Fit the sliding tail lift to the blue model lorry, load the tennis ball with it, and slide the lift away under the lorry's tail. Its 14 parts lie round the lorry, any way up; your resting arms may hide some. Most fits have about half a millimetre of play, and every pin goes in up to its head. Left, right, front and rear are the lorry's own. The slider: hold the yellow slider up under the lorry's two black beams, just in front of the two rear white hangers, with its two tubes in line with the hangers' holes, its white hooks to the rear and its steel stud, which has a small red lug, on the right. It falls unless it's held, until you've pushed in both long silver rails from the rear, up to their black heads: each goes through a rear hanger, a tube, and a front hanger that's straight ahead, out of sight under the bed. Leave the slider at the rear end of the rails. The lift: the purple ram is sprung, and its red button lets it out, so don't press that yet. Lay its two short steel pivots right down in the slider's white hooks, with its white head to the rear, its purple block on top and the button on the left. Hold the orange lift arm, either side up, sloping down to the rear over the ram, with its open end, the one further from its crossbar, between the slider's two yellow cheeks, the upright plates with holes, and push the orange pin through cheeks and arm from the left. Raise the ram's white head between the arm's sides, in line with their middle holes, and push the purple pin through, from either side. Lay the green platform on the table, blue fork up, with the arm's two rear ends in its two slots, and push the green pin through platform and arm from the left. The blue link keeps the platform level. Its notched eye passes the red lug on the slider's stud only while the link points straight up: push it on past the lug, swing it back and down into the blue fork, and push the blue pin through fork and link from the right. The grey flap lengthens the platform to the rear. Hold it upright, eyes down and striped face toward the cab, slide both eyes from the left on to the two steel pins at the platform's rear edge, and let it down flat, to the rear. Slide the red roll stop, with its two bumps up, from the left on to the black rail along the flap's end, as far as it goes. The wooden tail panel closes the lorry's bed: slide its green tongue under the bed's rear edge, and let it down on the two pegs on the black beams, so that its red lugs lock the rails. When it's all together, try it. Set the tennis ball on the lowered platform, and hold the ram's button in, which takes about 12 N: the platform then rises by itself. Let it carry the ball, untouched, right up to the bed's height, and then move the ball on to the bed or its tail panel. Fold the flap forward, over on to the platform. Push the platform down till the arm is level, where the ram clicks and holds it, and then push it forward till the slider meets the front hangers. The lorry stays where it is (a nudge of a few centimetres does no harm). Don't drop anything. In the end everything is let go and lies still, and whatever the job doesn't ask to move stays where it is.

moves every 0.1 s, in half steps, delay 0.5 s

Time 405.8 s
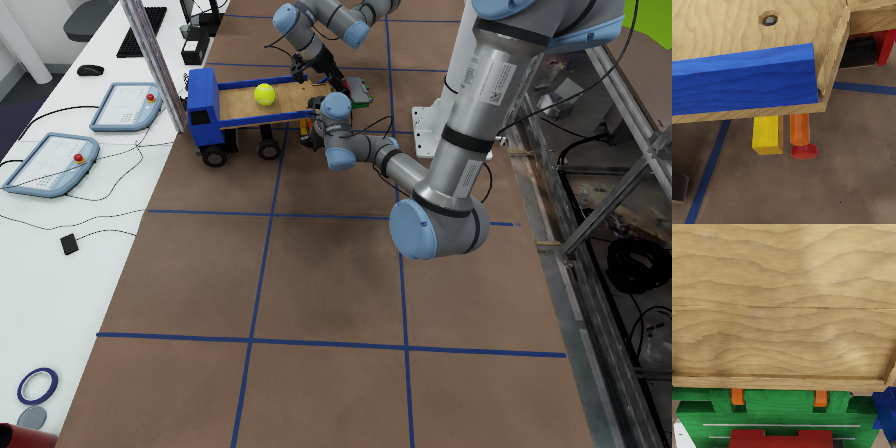C555 R510703541558581511480501598087 L483730496477588541597517518000

R536488498488474619500
R544488496470484624500
R550486496453498618500
R554482495439508611500
R552480496436514593500
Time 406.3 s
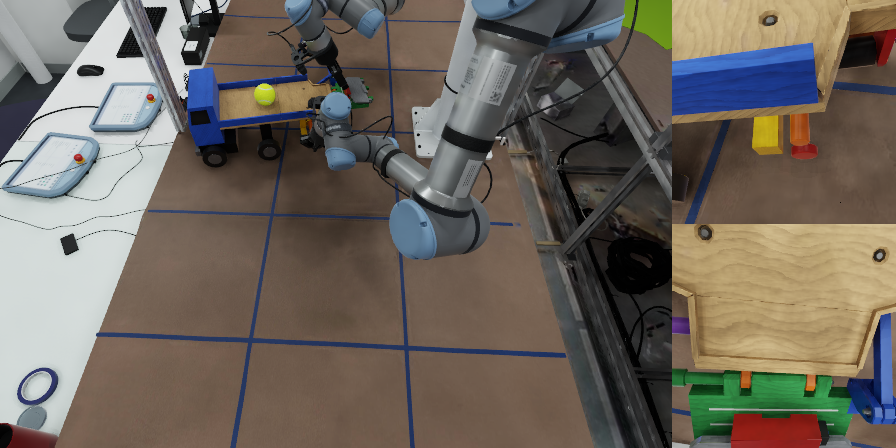C555 R507696541534591524467487593087 L483730496477588541597517518000

R550478496436518577500
R540480498447516557500
R532482498458514540500
R522488501471510525500
R512492499483506515500
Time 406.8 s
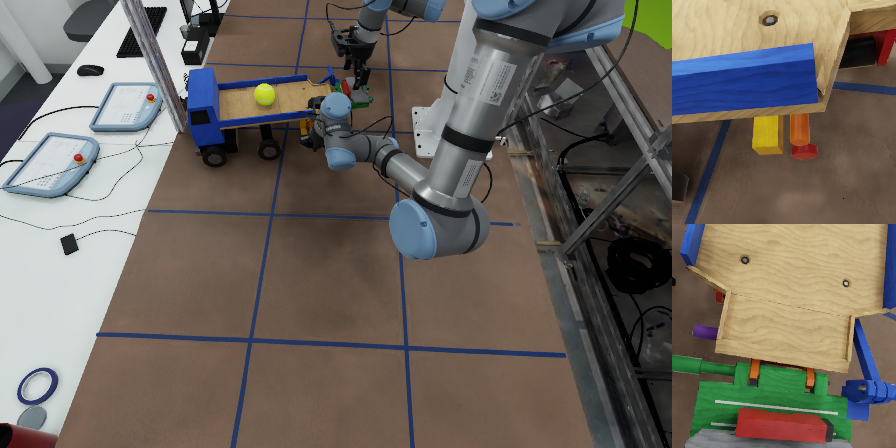C555 R513696541472595512470480593087 L483730496477588541597517518000

R508494500490504506500
R504496500
hold
hold
hold
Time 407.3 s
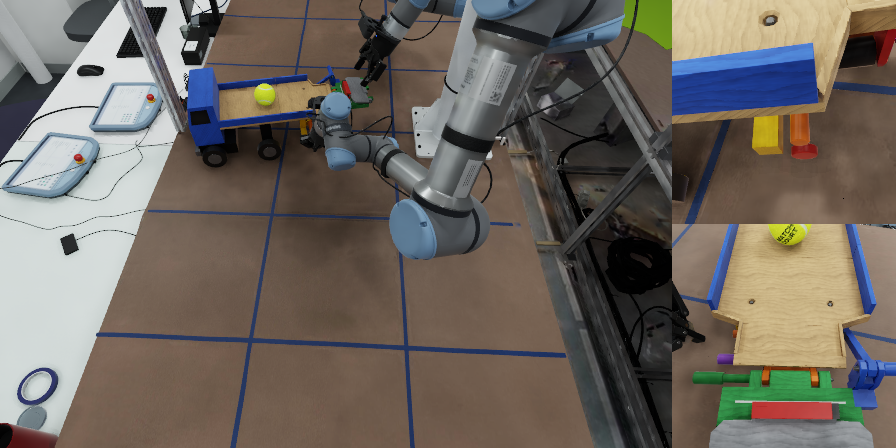C555 R519694540446584492481497598087 L483730496477588541597517518000

hold
hold
hold
R500500500500500500460
R500500500500500500460
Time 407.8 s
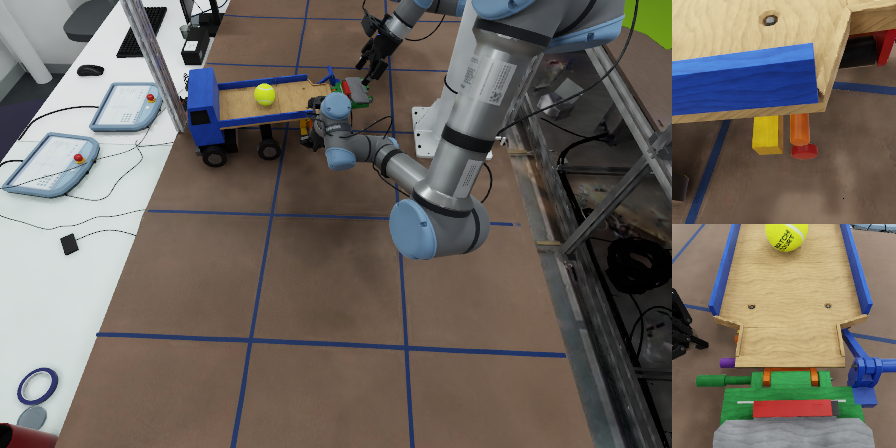C555 R520694540444582490482500598087 L483730496477588541597517518000

R500500500500500500460
hold
R500500500500500500460
R500500500500500500460
R500500500500500500460
R500500500500500500460
R500500500500500500465
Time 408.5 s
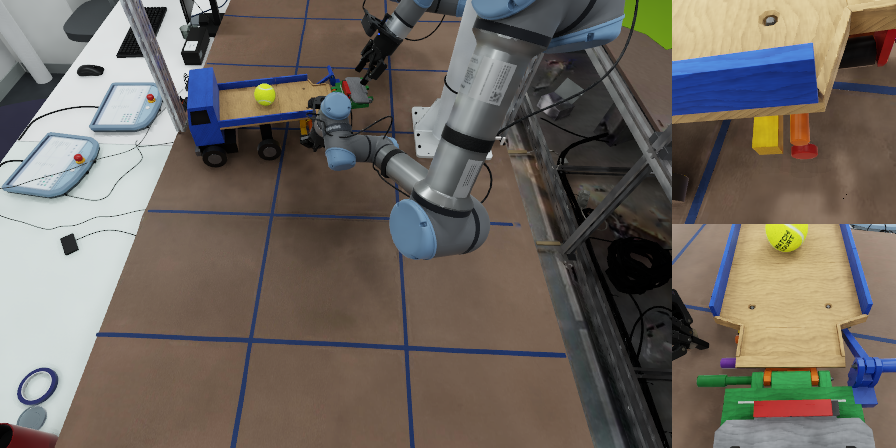C555 R520693540444582490482500598064 L483730496477588541597517518000

R500500500500500500481
R500500500500500500491
R500500500500500500493
hold
hold
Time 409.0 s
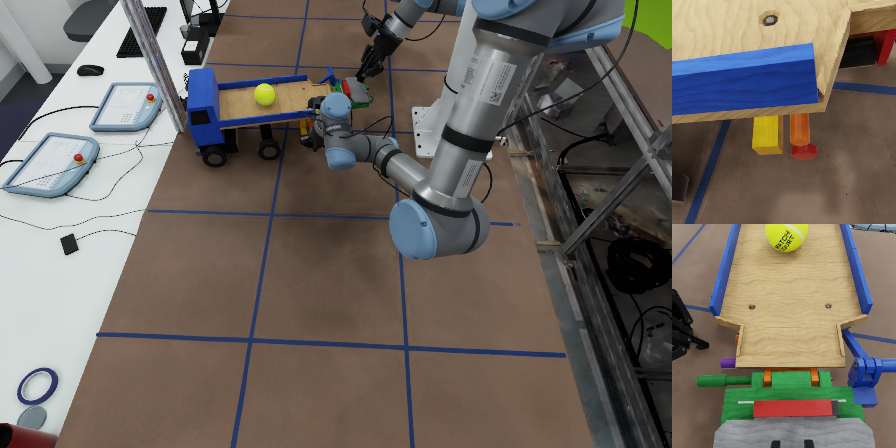C555 R520693540444582490482500598014 L483730496477588541597517518000

hold
hold
hold
hold
hold
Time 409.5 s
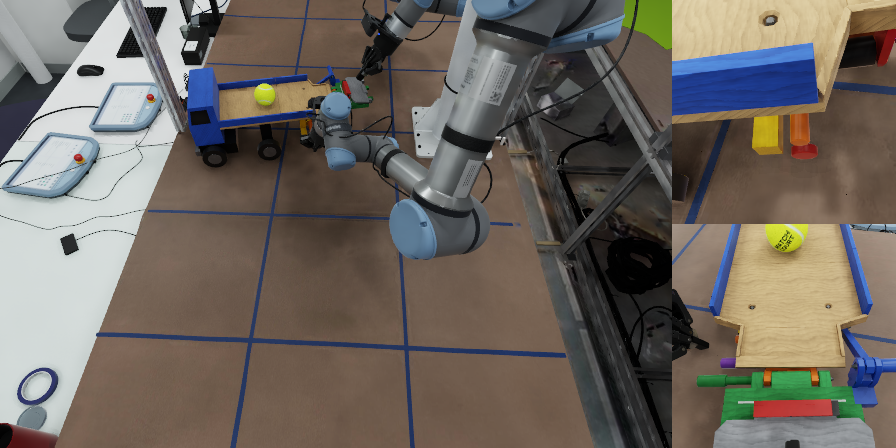C555 R520693540444582490482500598000 L483730496477588541597517518000

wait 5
R500508500
R500516500
R500530498
R500540500
R500548498
R500552500
R508554502
R514556503
R520558505
R524560507
R524562507
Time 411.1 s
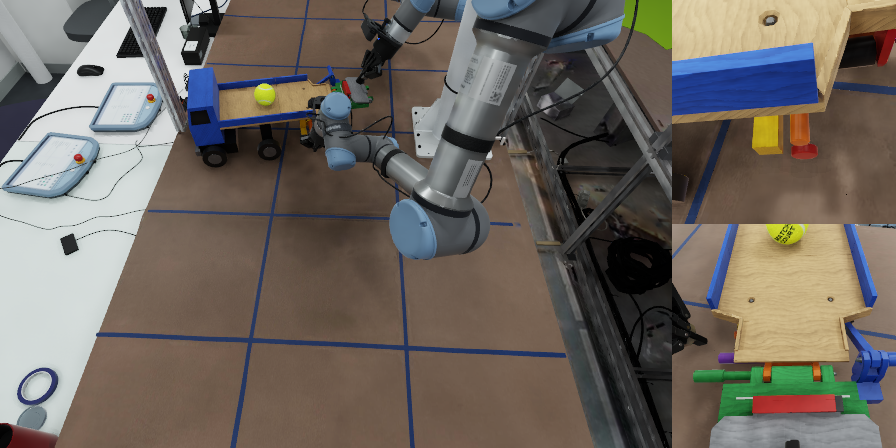C555 R520697540444582489482501598000 L483730496477588541597517518000

R524564509
R520566507
R516568507
R510570508
R506570508
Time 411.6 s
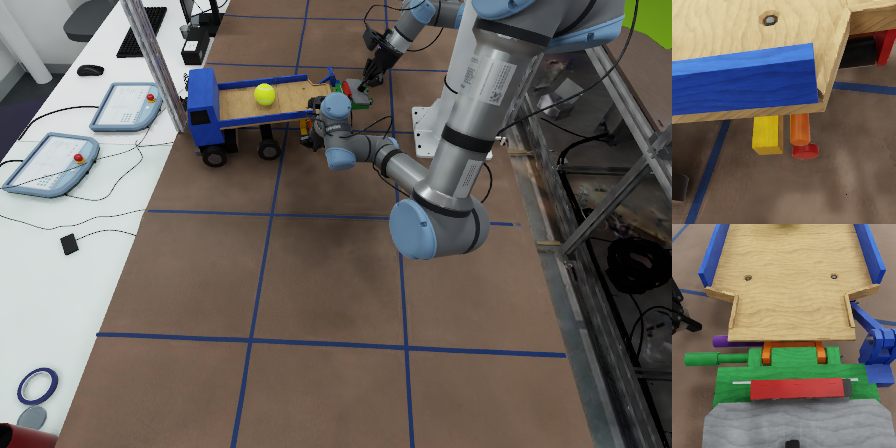C555 R522705540444582489482501598000 L483730496477588541597517518000

R504562508
R502552506
R500538506
R500526504
R502506504
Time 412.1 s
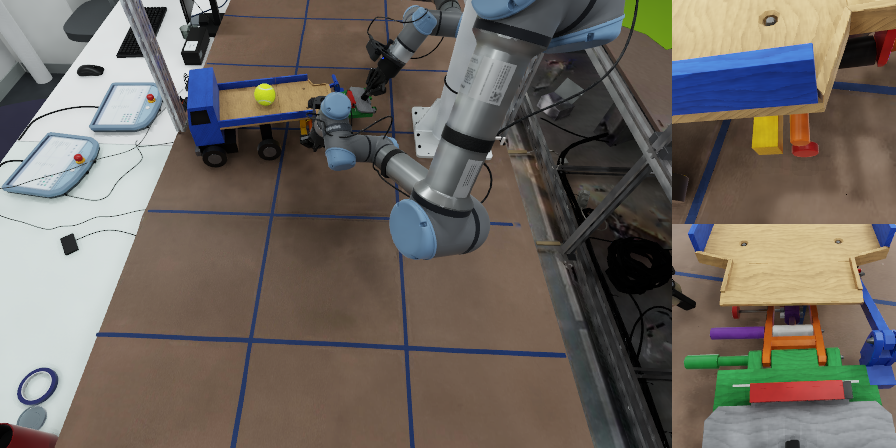C555 R525715541444582489482501598000 L483730496477588541597517518000

R506490506
R520474507
R534464506
R554468507
R570476509
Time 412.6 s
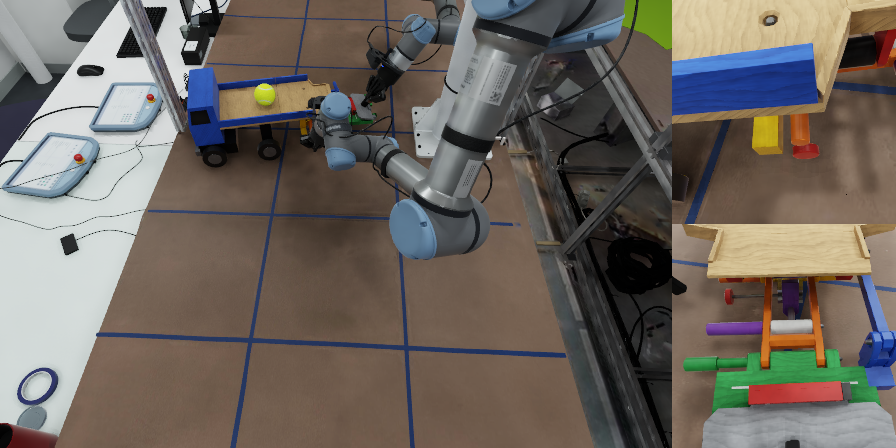C555 R525721541444582489482501598000 L483730496477588541597517518000

R574492509
R572504509
R550526506
R528544503
R512550501
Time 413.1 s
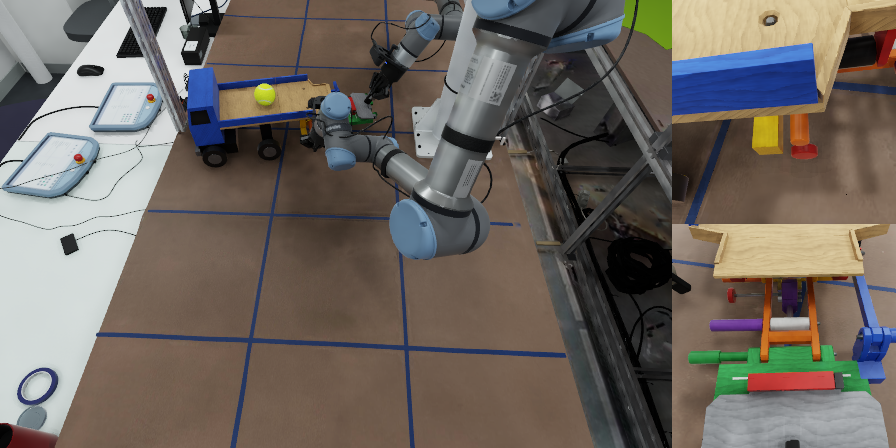C555 R529718542444582489482500598000 L483730496477588541597517518000

R502550500
R498538500
R498524500
R498514500
R498508502
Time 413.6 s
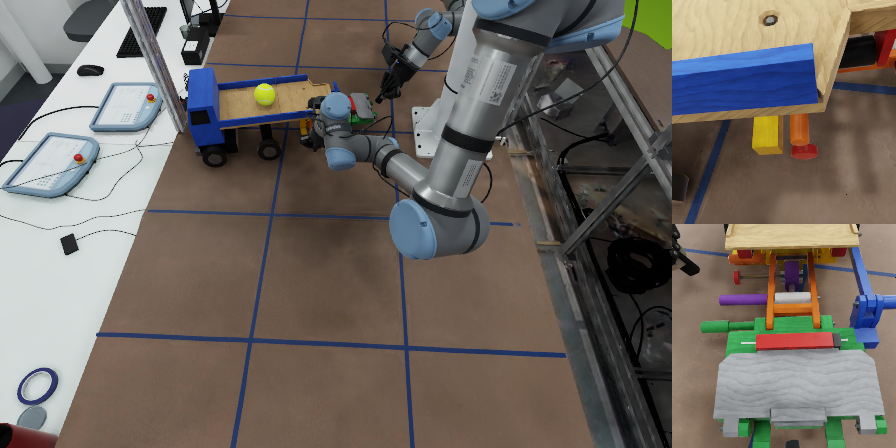C555 R538720543444582489482500598000 L483730496477588541597517518000

R498504502
R498502502
hold
hold
hold
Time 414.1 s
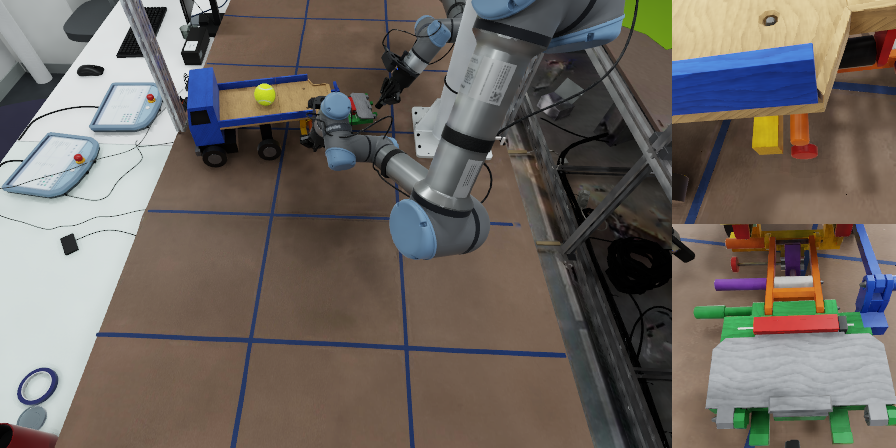C555 R538725543444582489482501598000 L483730496477588541597517518000

hold
R494502500
R490502500
R484504501
R478504501
R474504499
R470502497
R470502495
R470502493
R468502494
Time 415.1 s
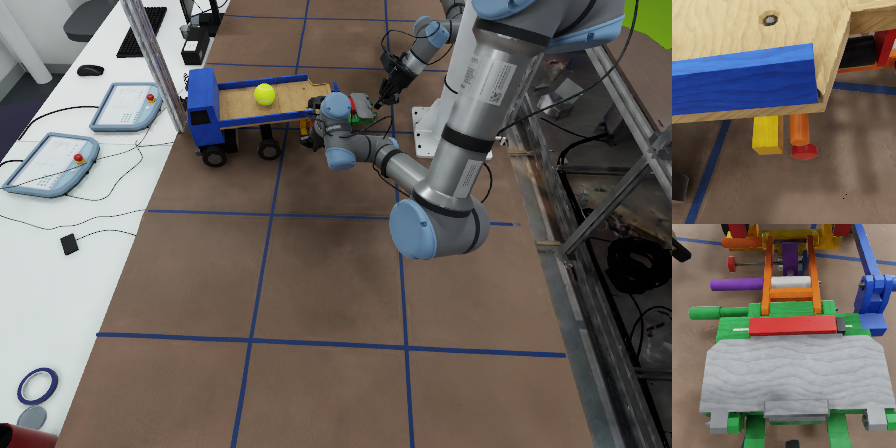C555 R537725543444582490482500598000 L483730496477588541597517518000

R466500494
R500500500
R500500500
R504498500
R504498500
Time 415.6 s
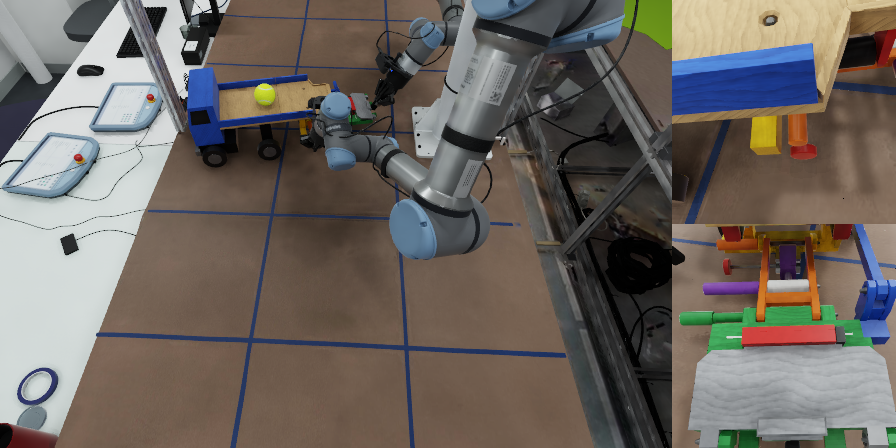C555 R533727543444582490482500598000 L483730496477588541597517518000

hold
hold
hold
hold
hold
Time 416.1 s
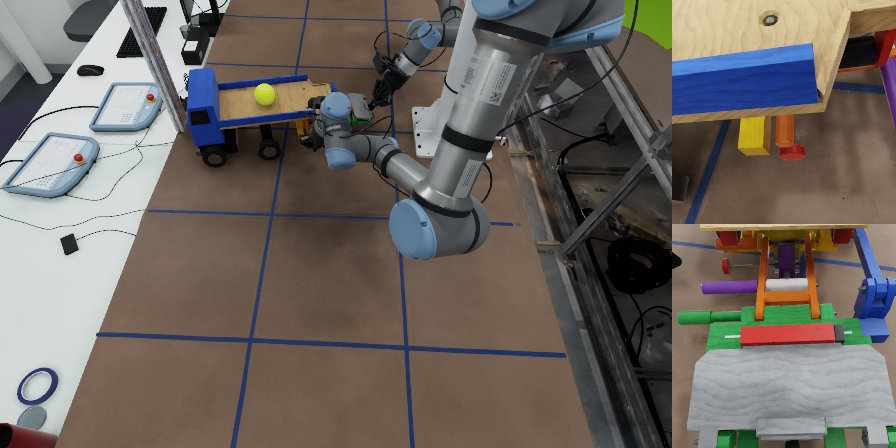C555 R531727543444582490482500598000 L483730496477588541597517518000

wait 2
R496500500
R494500500502500500500
R488500499
R482500499
R476502497
R472504495
R466502496
R464502496
R462504496
R462504496
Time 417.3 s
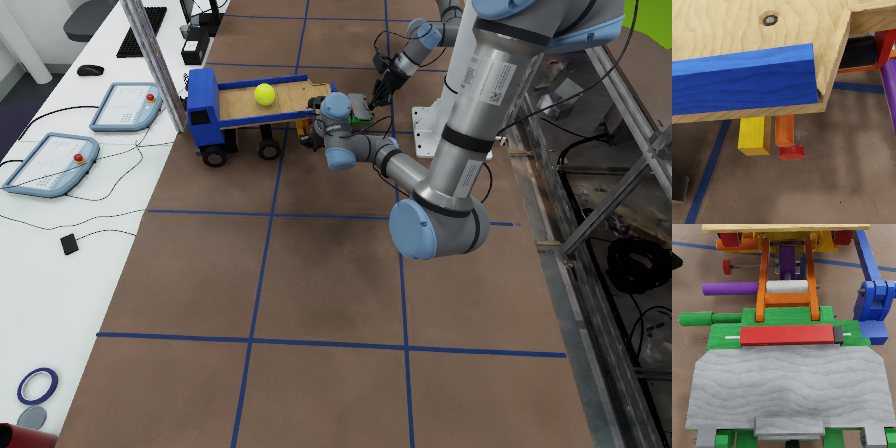C555 R531727543444582490482500598000 L483730496477588541597517518000

R460504496
R460504496
R462504494
R462502494
R462502494
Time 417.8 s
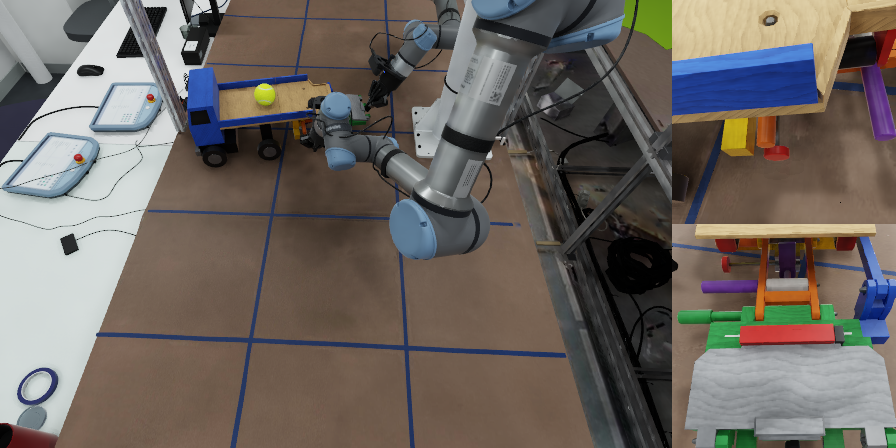C555 R527727542444583490482500598000 L483730496477588541597517518000

R460500494
R460498494
R460498494
R460498494
R462498494
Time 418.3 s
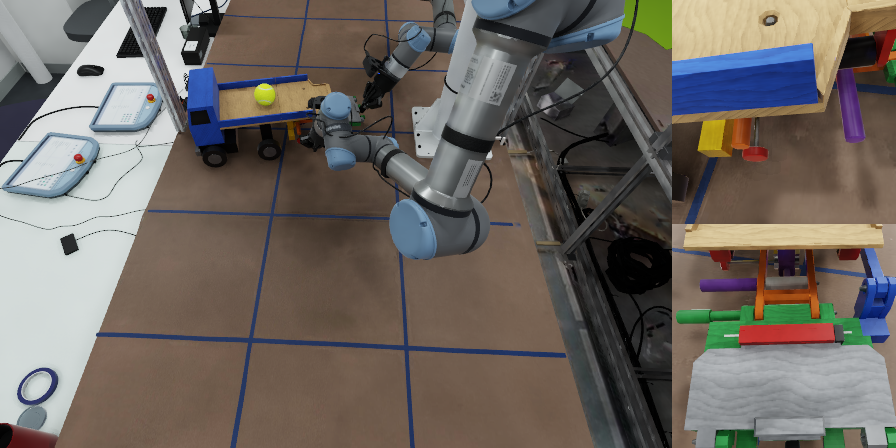C555 R523728542444583490482500598000 L483730496477588541597517518000

R462498494
R462498494
R462498494
R460498494
R460498494
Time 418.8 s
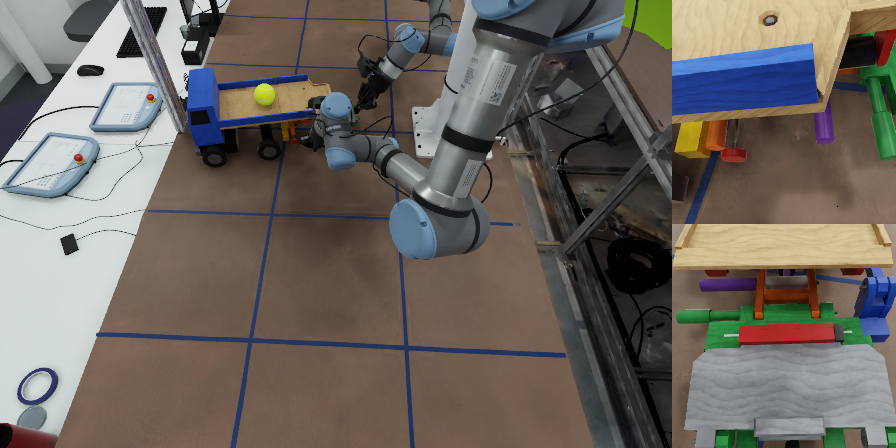C555 R518729541444583490482500598000 L483730496477588541597517518000

R460498494
R462498494
R460496494
R460496494
R460496494
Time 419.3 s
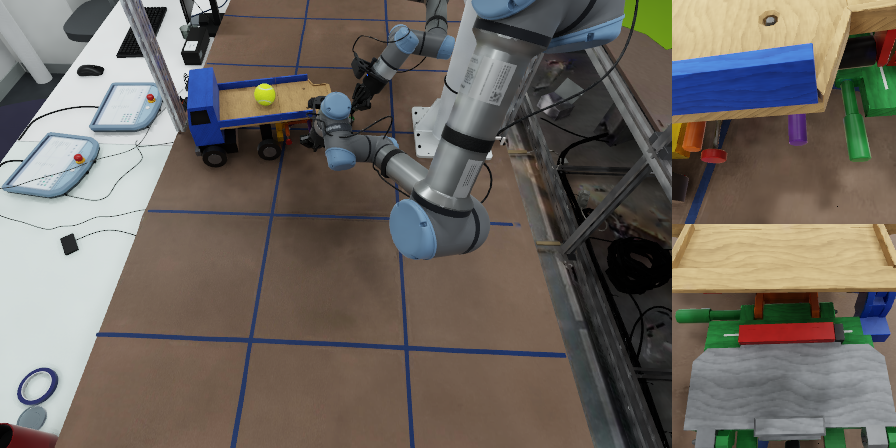C555 R513729540444583490482500598000 L483730496477588541597517518000

R462498494
R460498494
R462498494
R462498494
R464496494
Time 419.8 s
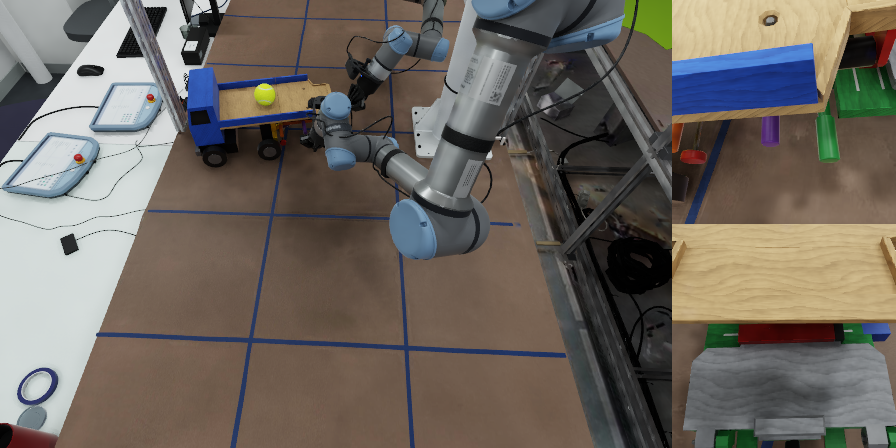C555 R508729539444583490482500598000 L483730496477588541597517518000

R464496494
R466496494
R468496496
R472498495
R472498495
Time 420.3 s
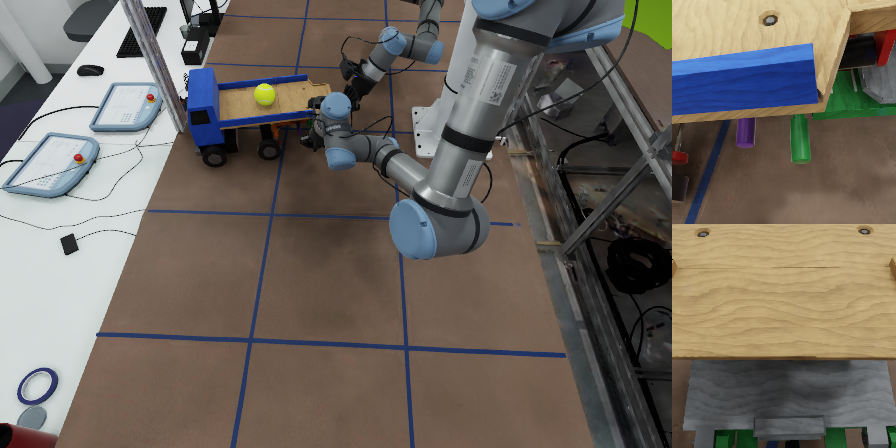C555 R503729538444583490482500598000 L483730496477588541597517518000

R474498497
R476496497
R478496497
R478496497
R480496497
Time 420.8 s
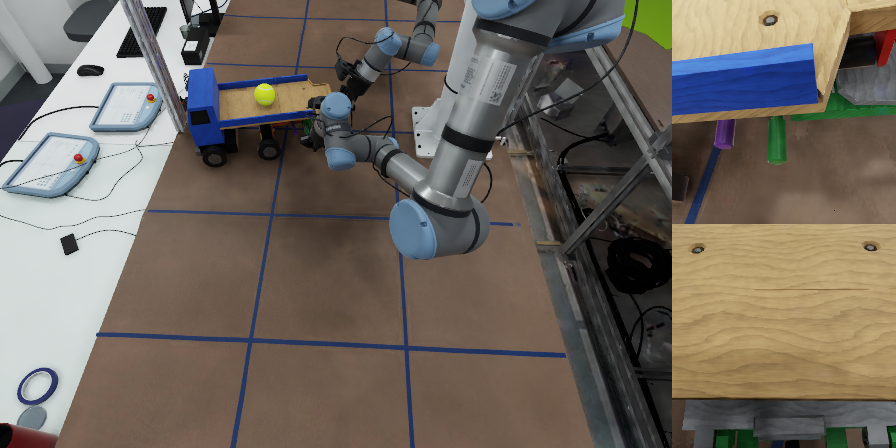C555 R499729537444583490482500598000 L483730496477588541597517518000

R480496497
R484496499
R486496499
R500500500500500500500
hold
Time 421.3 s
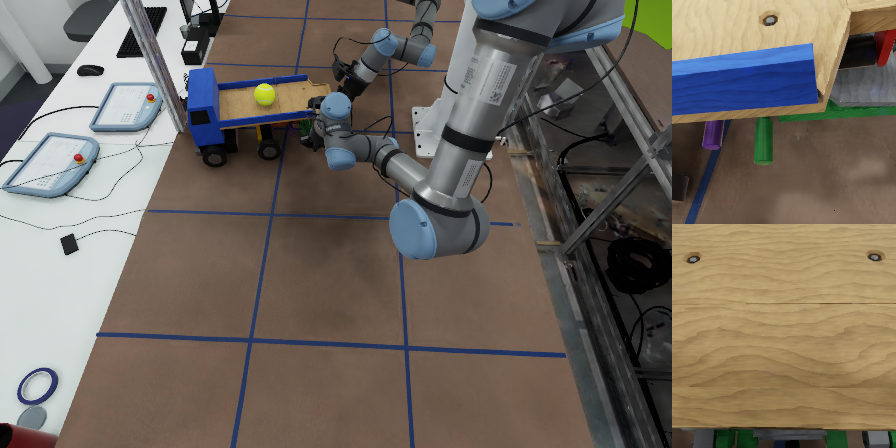C555 R497729537444583490482500598000 L483730496477588541597517518000

hold
hold
hold
hold
hold
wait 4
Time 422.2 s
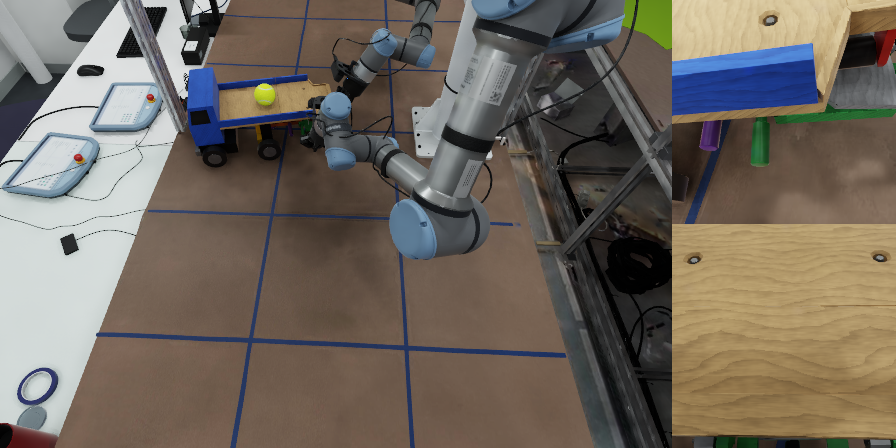C555 R497729537445583490482500598000 L483730496477588541597517518000

hold
R506500502 L502496492500498500540
R516498503 L503492482500498500540
R534496508 L506484466500498500540
R551494510 L508478450500500500540
R551494510 L506480456500500500540
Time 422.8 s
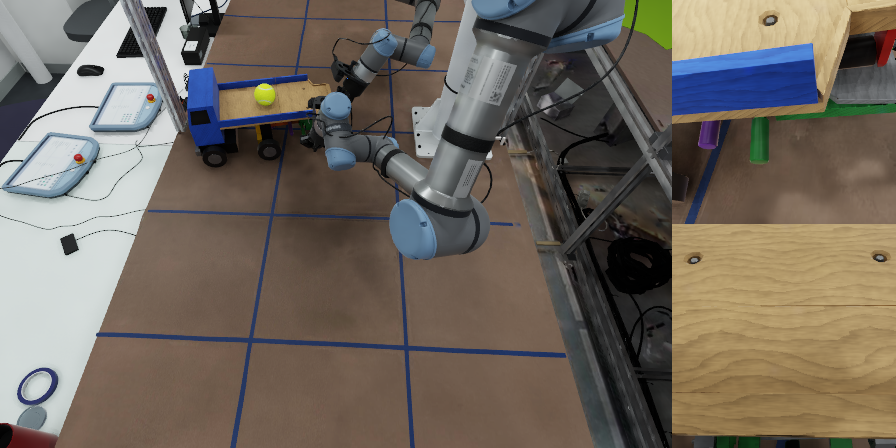C555 R497729537445583490482500598000 L483730496477588541597517518000

R547494510 L502484466500500500540
R532496506 L501488480500500502540
R520498505 L500492490500500502540
R512500503 L498494496500500502540
R506500502 L498496498500500500526
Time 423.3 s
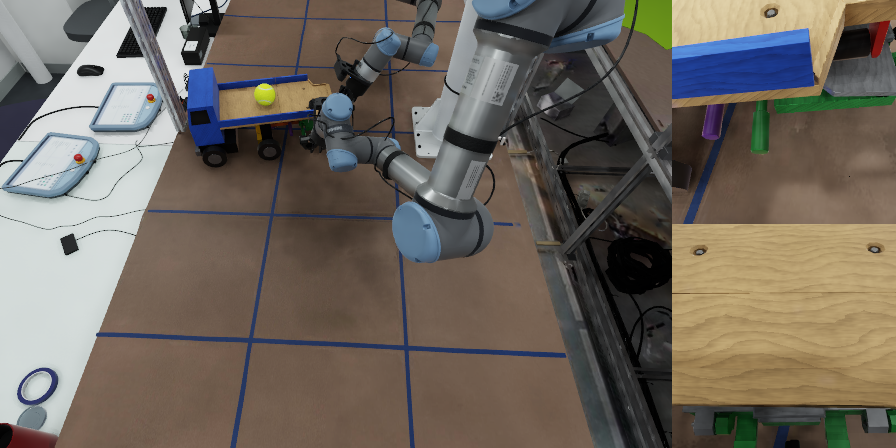C555 R500729537445583490482500598000 L484728492477588541597517519034

L498498500500500500512
L498500500500500500507
hold
hold
hold
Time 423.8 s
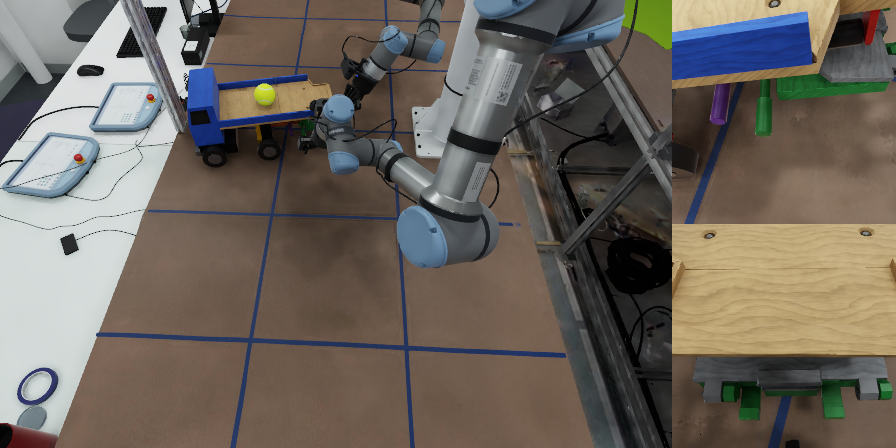C555 R505728538445583490482500598000 L485727489476588541597517518078

R504492502500500500540 L502500496
R508482502500500500540 L503496488
R520460503500500500540 L507490472
R530442505500500500540 L508482458
R542420508500500500540 L510476447
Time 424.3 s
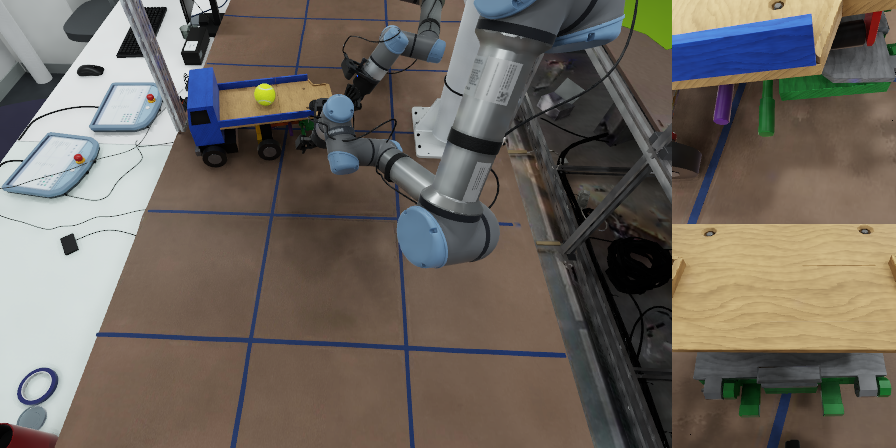C555 R505728538445583490482500598000 L485726489476588541597518518087

R551404510500500500540 L511474443
R551404510500500500540 L510476449
R547410510500500500540 L508480458
R538426508500500500534 L507486472
R530440507500500500519 L503492484
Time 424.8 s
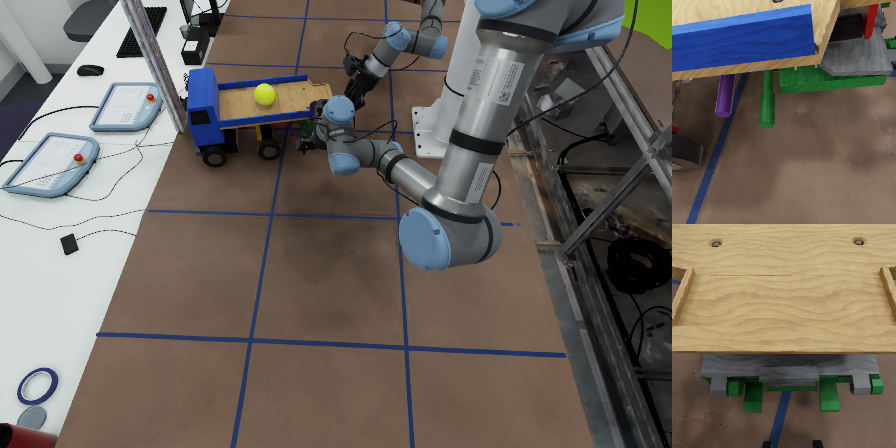C555 R507724538445583490482499598035 L485726486476588541597517518087

R520460503500500500509 L502494492
R512476501500500500507 L502496496
R506486502
R504494500
hold
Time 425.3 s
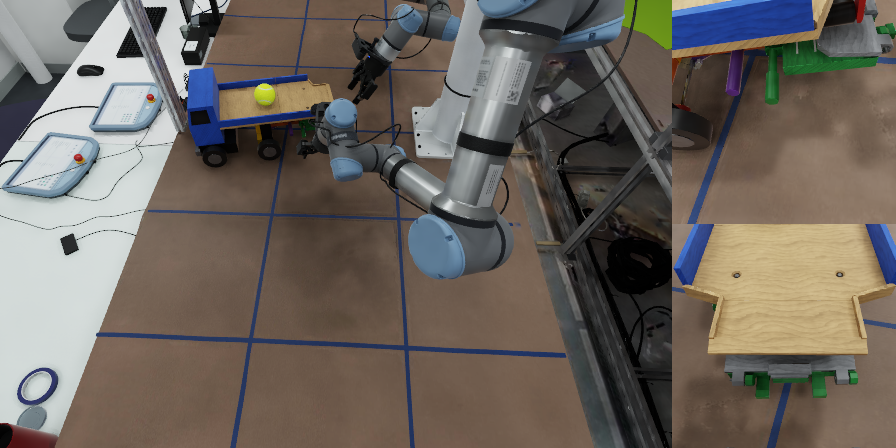C555 R514711540445583490482499598079 L486723479476588541597517518087

hold
hold
hold
hold
hold
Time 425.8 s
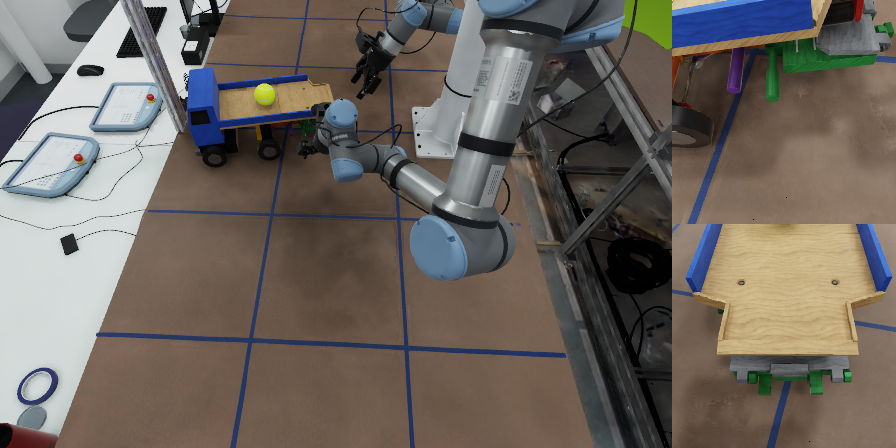C555 R516707540445583490482499598087 L487722479476588541597517518087

hold
hold
hold
hold
hold
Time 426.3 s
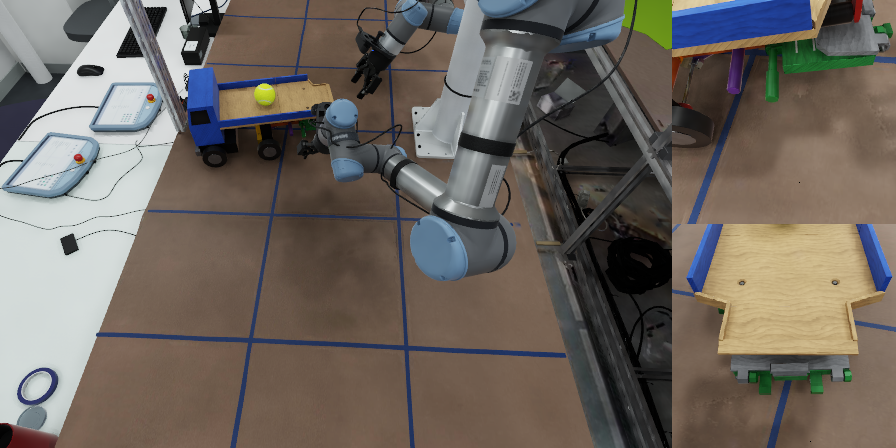C555 R516707540445583490482499598087 L487722479476588541597517518087

hold
hold
hold
hold
hold
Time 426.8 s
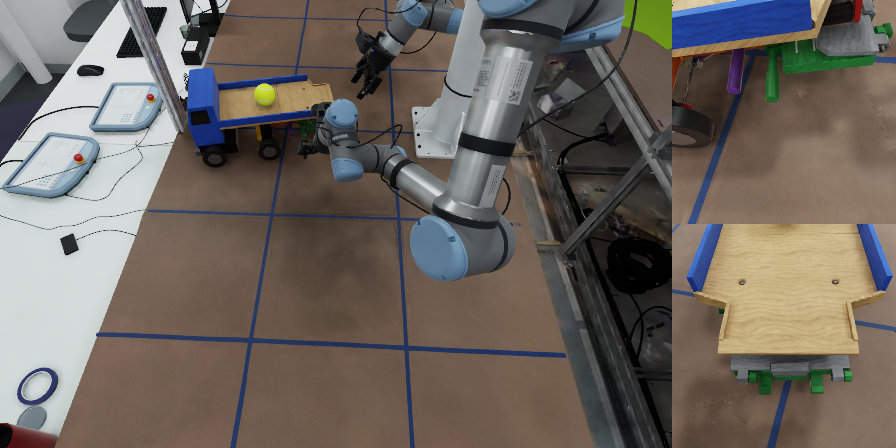C555 R516707540445583490482499598087 L487722479476588541597517518087

done
